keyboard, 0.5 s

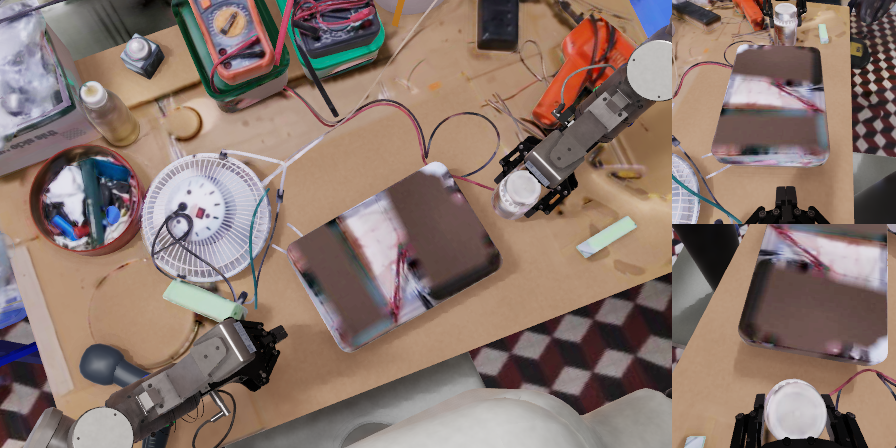R 242 1003 247, -46 80 -38, -64 0 77, 52. L -70 959 57, 69 58 43, 53 -1 -85, 0. Camera 1097, 0 98 20, 100 0 0

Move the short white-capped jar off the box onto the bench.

R> d27 f38 w25 x12 L> d40 f62 s21 e10
